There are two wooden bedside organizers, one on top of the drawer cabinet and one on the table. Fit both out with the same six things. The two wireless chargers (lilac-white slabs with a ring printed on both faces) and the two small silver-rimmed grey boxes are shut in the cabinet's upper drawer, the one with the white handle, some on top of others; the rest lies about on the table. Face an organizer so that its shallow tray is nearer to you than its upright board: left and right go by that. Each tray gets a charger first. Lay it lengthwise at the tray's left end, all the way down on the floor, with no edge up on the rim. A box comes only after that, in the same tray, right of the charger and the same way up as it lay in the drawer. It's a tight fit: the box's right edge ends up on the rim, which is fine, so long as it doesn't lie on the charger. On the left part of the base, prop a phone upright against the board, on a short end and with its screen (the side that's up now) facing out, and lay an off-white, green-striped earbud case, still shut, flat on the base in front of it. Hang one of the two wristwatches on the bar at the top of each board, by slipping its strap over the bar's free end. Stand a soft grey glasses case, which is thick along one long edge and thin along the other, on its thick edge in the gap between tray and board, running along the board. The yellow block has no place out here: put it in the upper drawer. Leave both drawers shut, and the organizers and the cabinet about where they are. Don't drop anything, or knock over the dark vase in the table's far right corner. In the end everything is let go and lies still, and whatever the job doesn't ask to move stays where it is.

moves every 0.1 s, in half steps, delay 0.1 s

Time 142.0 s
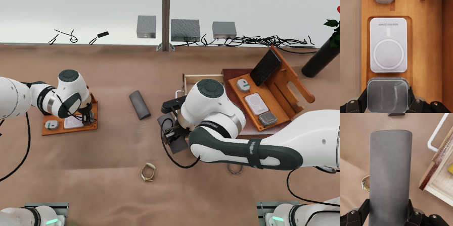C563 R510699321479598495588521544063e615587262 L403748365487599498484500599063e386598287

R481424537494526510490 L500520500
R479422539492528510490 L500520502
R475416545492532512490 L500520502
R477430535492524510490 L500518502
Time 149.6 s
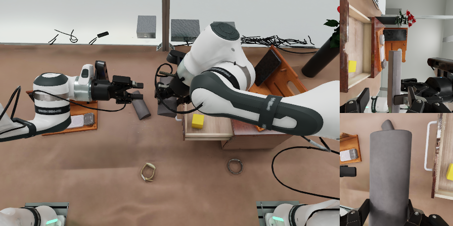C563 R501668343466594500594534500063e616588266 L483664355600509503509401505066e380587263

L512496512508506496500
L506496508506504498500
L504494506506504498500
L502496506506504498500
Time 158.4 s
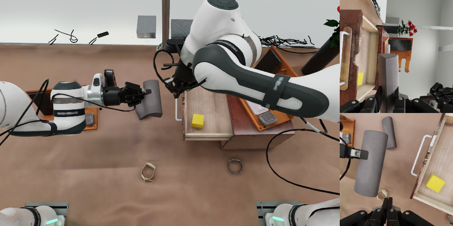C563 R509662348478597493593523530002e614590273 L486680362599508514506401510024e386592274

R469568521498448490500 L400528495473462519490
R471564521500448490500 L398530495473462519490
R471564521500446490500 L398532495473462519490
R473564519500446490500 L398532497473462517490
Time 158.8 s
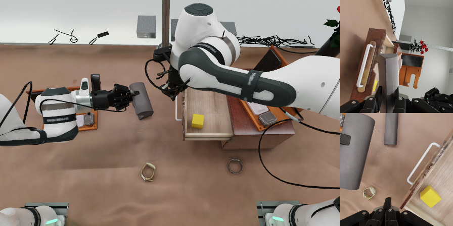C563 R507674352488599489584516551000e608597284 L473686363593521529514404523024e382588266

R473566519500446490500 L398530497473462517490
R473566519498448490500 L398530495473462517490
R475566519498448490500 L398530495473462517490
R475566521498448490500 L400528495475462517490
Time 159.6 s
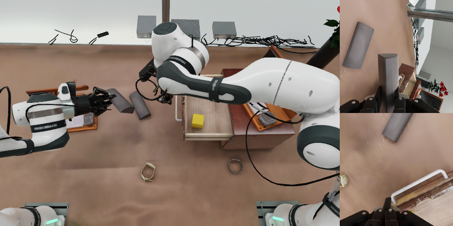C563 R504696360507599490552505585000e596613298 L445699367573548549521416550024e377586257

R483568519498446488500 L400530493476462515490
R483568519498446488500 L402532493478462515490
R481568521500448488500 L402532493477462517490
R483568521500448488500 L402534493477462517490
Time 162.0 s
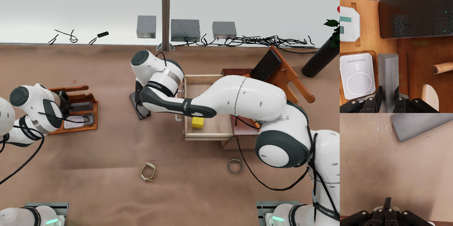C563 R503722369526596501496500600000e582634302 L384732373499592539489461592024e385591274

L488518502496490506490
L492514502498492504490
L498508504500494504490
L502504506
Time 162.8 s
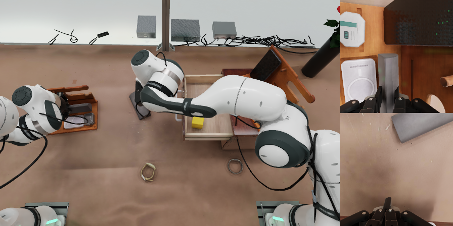C563 R503722368526597501496500600000e582634302 L382734373495593537487463592024e388592275

L502500508
L500500506
L498500504
L496500502
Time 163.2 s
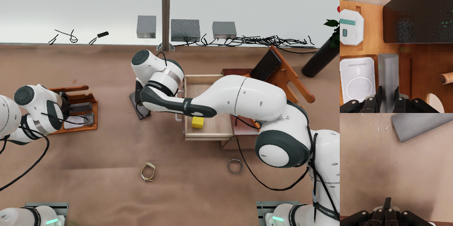C563 R503722369526597500496500600000e582634302 L382734374495593537486463592024e389593275

hold
hold
hold
hold
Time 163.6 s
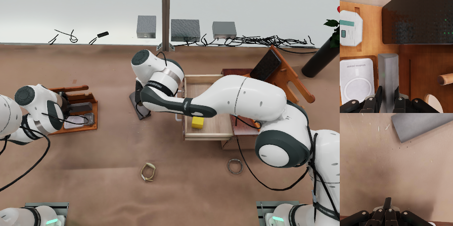C563 R503722369526597500496500600000e582634303 L382734374494593537486462591024e389593276

R514512494 L504514506
R528526493 L508528514
R540532491 L505542518
R546530489 L499550522
R550516490 L495544520
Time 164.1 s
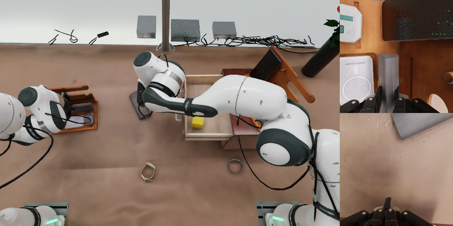C563 R506726369527596499496502600000e584633303 L383738375494592538486462591024e389595280

R550502488 L493536518
R556494488 L496520514
R564490486 L498508510
R576488486 L498506504
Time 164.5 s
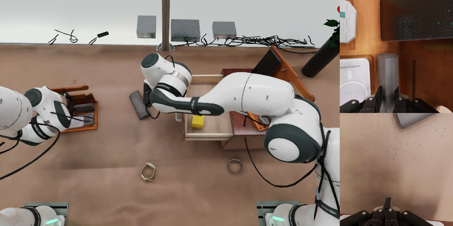C563 R511727369526597499497502600000e588628304 L383742377494592538486462591024e389598285

R590486489 L500504502
R600482489 L500504502
R606480489 L500504502
R606478489 L500504502498502498514
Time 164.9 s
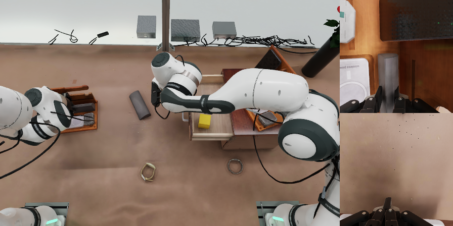C563 R520727369525597499498502600000e594621304 L383742377494592538486462591024e388598285

R606480489 L500504500498502498512
R606482487 L500504500498502498512
R604484487 L500504498498500498505
R604486487 L502496498
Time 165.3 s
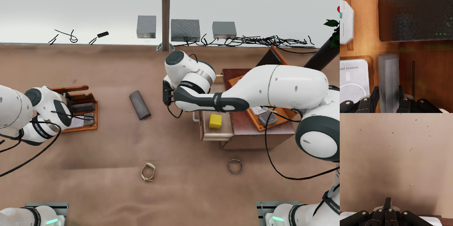C563 R534725370526597499498502600000e602613301 L382743377494593537486462592036e388598286

R604488487 L504488496
R602490489 L506460484
R600490489 L507432472
R586492491 L527414459498510500540
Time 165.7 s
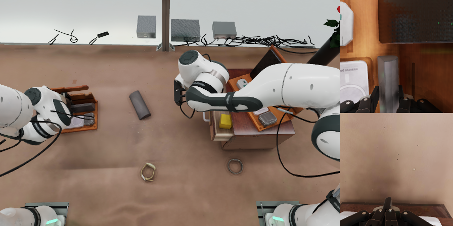C563 R544724370526597498498502600000e608608299 L381743378493593537487462592036e389598285

R574492490 L550408444494516498540
R552492490 L554428436494516494540
R546494489 L566442436492520492539
R544494491 L574456436488526494527
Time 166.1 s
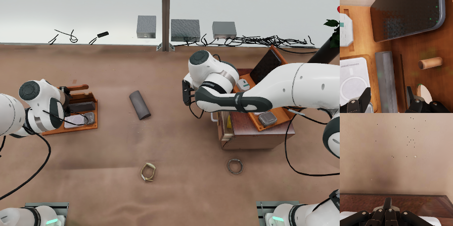C563 R553724370526597499498502600000e612604296 L385730376492592537497462593074e392592272

R546494491 L586464443484530494515
R548494491 L598470447482532493500
R546494491 L605480455482534493500
R544494491 L605482467482536493500
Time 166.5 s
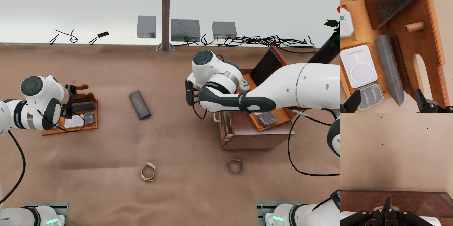C563 R556724370526597499498502600000e613603295 L396725373496594533514468594089e388589266

R538494491 L603486479484536496500
R530494493 L600488487484538498500
R526494493 L598492493484538500500
R522494493 L590498501484536502500
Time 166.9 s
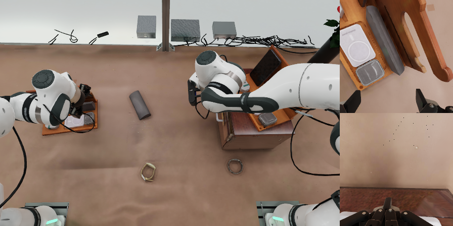C563 R558724370526597499498502600000e614602295 L410723372501596527529473592089e389589265

R522494493 L582506509486536506500
R522494493 L576514514488534510500
R520494493 L576520516488534512500
R516496492 L575524518488534512500
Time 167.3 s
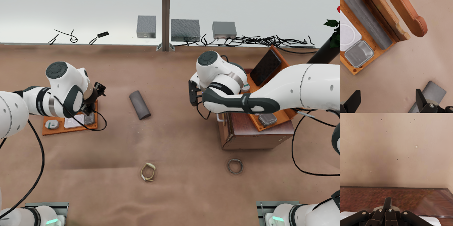C563 R559724370526597500497501600000e614601294 L424722372506598521547479586089e395591267

R508496492 L575528520488534512500
R504498496 L573528522488534510500
R504500498 L573530522488534510500
R504500500 L573530524488534510500
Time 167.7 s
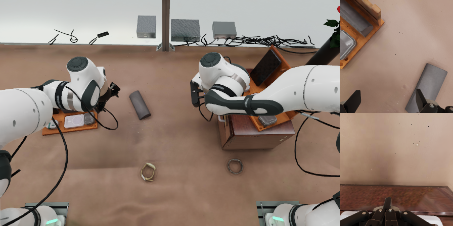C563 R560723369525597501496500600000e615599292 L437726374505599514563486576089e404596271

R504502500 L573530524488534508500
R504502500 L573532524488534508500
R504502500 L573534522488534508500
R504502500 L571534522490534508500
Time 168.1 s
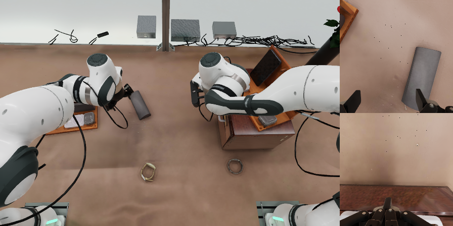C563 R560723369525597501496500600000e615599292 L451731377504600506579493561089e413604277

R504500500 L567532522492530508500
R504500500 L557528520492524506500
R504500500 L547522517494518506500
R504500500 L530512515496512504500
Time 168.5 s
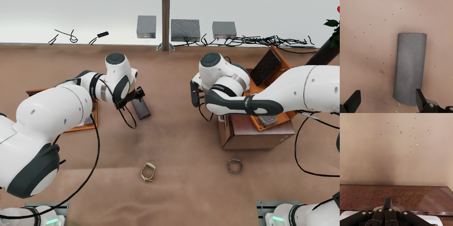C563 R560723369525597501496500600000e615599292 L461737378502600502587498549089e419611282

R504500500 L522506515498508504500
R504500500 L518502511
R504500500 L516500508
R504500500 L514498506498502502500
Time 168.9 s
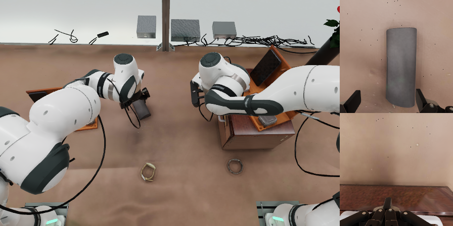C563 R560723369525597501496500600000e615599292 L464740379501600501589499546089e421615284

R504500500 L514498506
R504500500 L512498508
L514498508
L510498508498500502500
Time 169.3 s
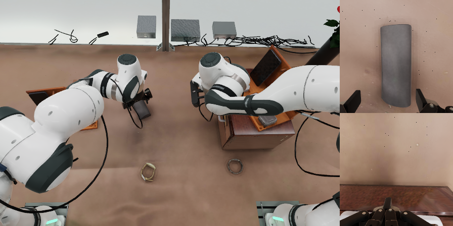C563 R560723369525597501496500600000e615599292 L467741379501600500589499545089e423617285

R504500500 L506494506
L502492506
R504500500 L498490506
R504500500 L496488504
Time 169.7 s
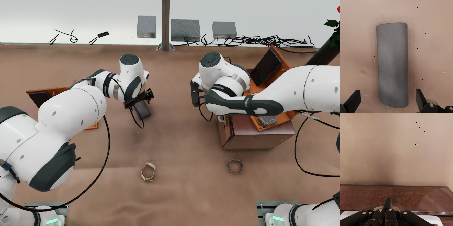C563 R560723369525597501496500600000e615599292 L468742380501600500590500544089e423619286

L496488502
R504500500 L496488502
R504500500 L496490502
L496492500
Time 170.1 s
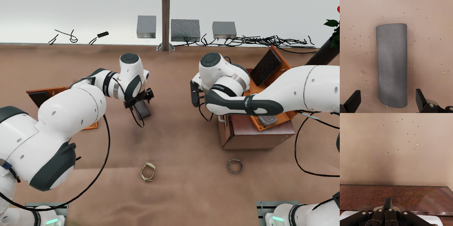C563 R560723369525597501496500600000e615599292 L469742380501600499590500544089e423619286

L496494500
R504500500 L496496498
R504500500 L496496498
R504500500 L496496498
R504500500 L498496496
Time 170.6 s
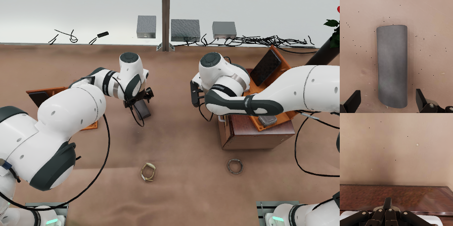C563 R560723369525597501496500600000e615599292 L468741381501600499590500545089e423619286

R504500500 L498498496
L498498496
L498498496
R504500500 L498498496
R504500500 L498498498
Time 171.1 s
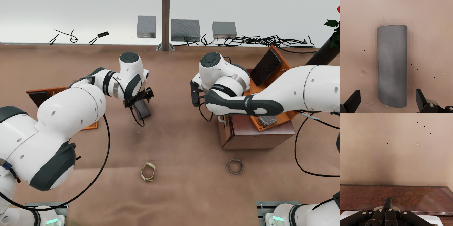C563 R560723369525597501496500600000e615599292 L468741381500600499589500545089e423619286

L496498498
L496498498
R504500500 L496498498
R504500500
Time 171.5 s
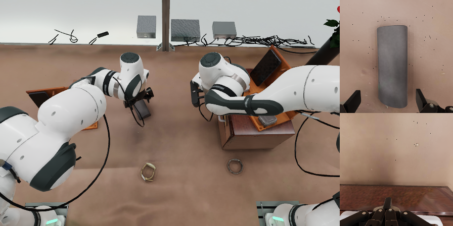C563 R560723369525597501496500600000e615599292 L468741381500600500589500545089e423619286

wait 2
R494500490 L498518498
R487502480 L500538498
R485502456 L500558500
R484500435 L506572504
R486498428 L510578512
R488494430 L512578516
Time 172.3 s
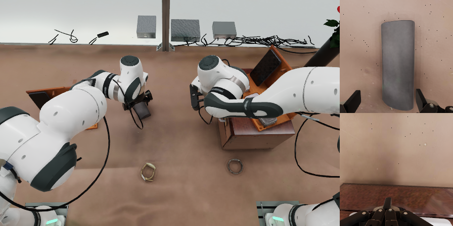C563 R561724363527596499495503600000e615598290 L466746378498600498589503545089e424620286

R492492448506504502500 L511568520504500494500
R495492468506504504500 L513554522504500494500
R496494484506504504500 L515540522502498492500
R496496494506504506500 L513532520502498492500
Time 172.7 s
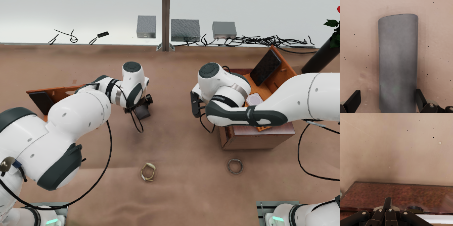C563 R562724356528596499495503600000e615596286 L466752378497600499590503544089e426622287

R496498498506504504500 L515526520502498492500
R498498500506504504500 L515526520502500492500
R498498502506504504500 L515526520502500492500
R498498502506504504500 L515526520502500492500
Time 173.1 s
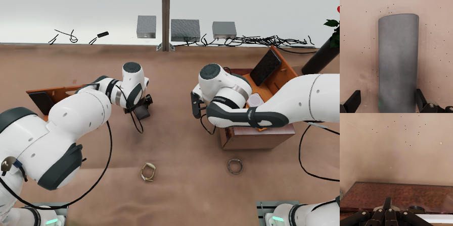C563 R562724356528596499495503600000e615595285 L466752378497600499589503545089e426623287

R498498502506504504500 L513524518502500494460
R498498502504504504500 L512516516500502496460
R498498502504504504500 L510508512500502498460
L508500508500502500460
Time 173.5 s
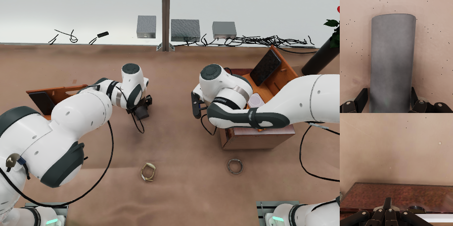C563 R562724356527596500496501600000e616595284 L467755380500600500589500545068e426625289

L504502500500502500460
L500500496498500500460
L498500494498500500460
L498500494
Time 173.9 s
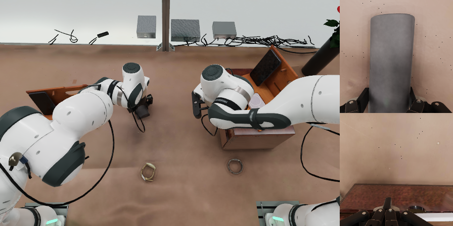C563 R562724356526597501497500600000e616594284 L468755381500600501590499545066e426626289

L498500494
L498500494
L498500494
R484492500 L498500494
R468488499 L498500496
R468488499 L498500496
R460482499 L498500496
R454480501 L498500496
R450478500 L498500496
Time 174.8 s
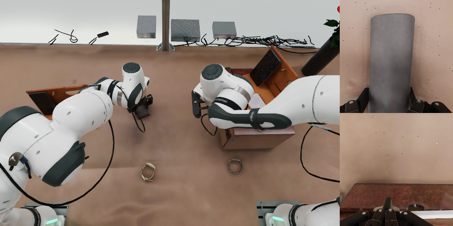C563 R561722356526597501497500600000e616594283 L468755381500600500590500545066e426626289

R448482498
R448484498
R450488496
R450488496
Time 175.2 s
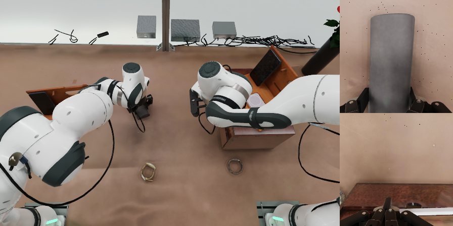C563 R559719356527596502497499600000e616594283 L468755381500600500590500545066e426626289

R450488496
R454492499
R458498499
R462502499
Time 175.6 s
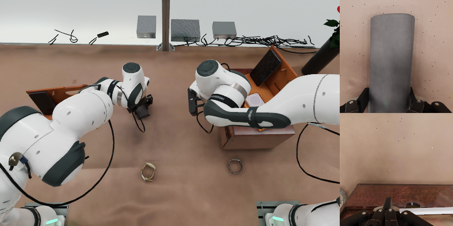C563 R557717356527596502497499600000e615594282 L468755381500600500590500545065e426626290

R464504497
R464504497
R464504497
R468504499
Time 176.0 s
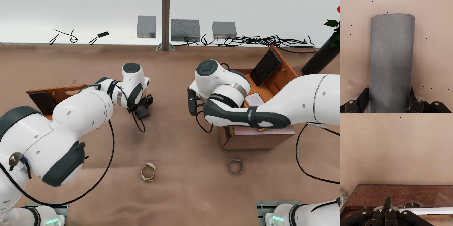C563 R556716356526596502497499600000e615594282 L468755381500600500590500545065e426626290

R474508501
R484512504
R492514504
R498510504
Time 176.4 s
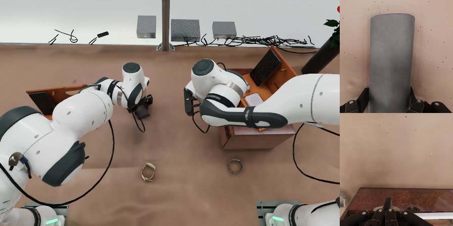C563 R552716355526597501497500600000e614595283 L468755381500600500590500545065e426626290

R500504502
R504498502
R504494502
R506494500
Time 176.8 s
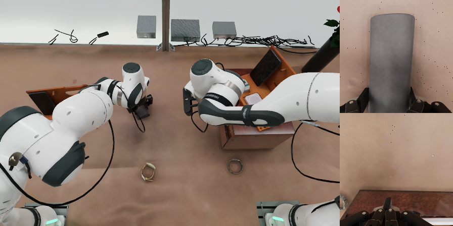C563 R552718356526597500497501600000e613596285 L468755381500600500590500545065e426626290

R506494500
R506496500
R506496500
R506496500
R506496500
R506496500
R504496498
R504496498
R504498498
R504498496
R504500496
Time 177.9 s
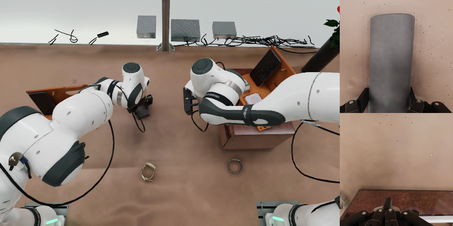C563 R552717356525597500497500600000e614596285 L468755380500600500589500545065e426626289

R504502496
R502502496
hold
hold
